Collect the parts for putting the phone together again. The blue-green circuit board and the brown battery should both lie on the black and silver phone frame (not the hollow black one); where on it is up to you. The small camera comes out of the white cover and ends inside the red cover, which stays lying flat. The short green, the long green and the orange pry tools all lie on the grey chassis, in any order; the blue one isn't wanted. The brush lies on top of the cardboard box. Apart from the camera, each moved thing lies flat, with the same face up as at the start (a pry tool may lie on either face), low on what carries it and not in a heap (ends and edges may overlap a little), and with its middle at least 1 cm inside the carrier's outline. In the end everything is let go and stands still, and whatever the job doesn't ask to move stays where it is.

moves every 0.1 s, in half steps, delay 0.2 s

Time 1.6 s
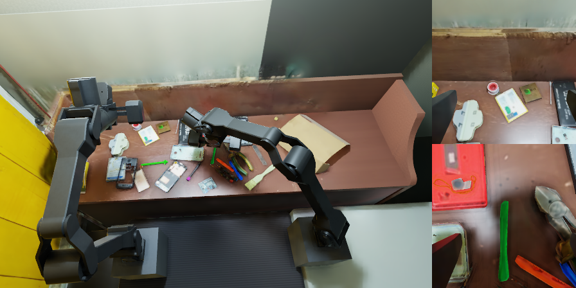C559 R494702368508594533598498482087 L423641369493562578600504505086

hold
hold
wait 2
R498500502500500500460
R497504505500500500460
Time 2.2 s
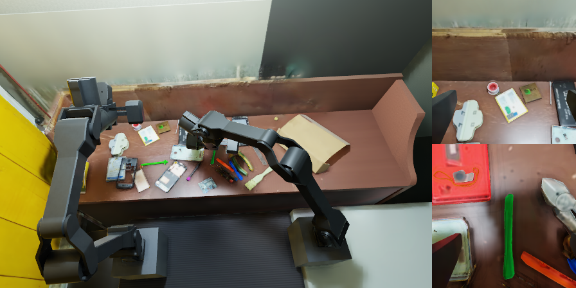C559 R493702368508594533598497482087 L423641369493562578600504505086

R493504506500500500460
R493506504500500500469
R497506503500500500490
R498508500
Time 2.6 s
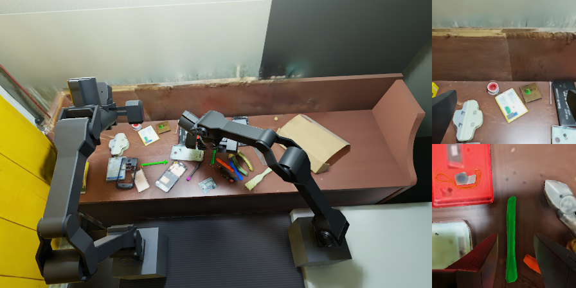C559 R492703369509594533598497482019 L423641369493562578600504505086

R498510500500500500505
R500510500
R500508500
R500512500
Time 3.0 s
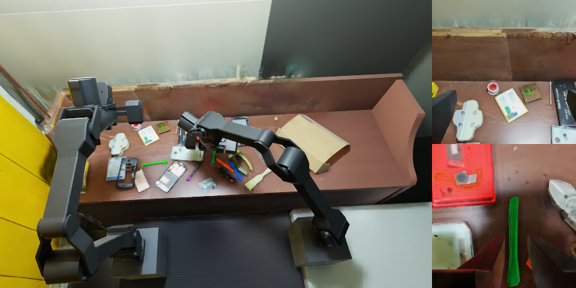C559 R492705369509594533598497482018 L423641369493562578600504505086

R500510500
R500510500
R500510500
R498510498
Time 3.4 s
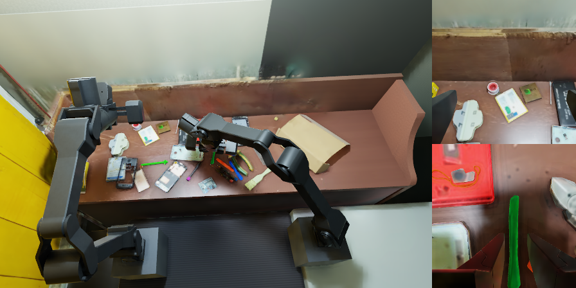C559 R492707369509594533598497482018 L423641369493562578600504505086

R500510500
R500510500
R500510500
R498512498
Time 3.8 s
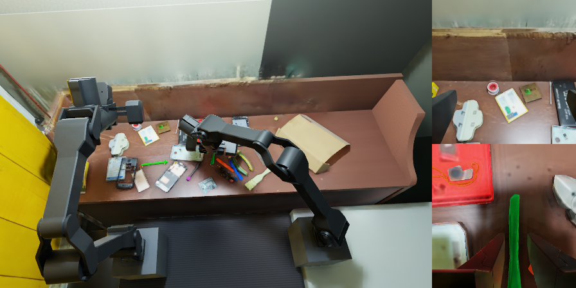C559 R492708369509594533598497482018 L423641369493562578600504505086

R500510500
R500510500
R500510500
R500510498
